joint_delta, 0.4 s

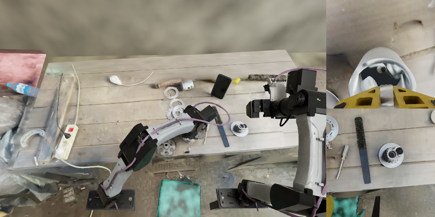R joints -12 76 97 -84 -5 -11, 270 -332 312, 46 0 -89, 0 -100 0, 94. L joints -56 127 106 -59 -7 -43, 282 -85 72, 20 -7 -98, -20 -98 2, 9. Camera -83 47 898, 53 1 -85, -1 -100 -1

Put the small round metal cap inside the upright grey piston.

L494513493505488491515
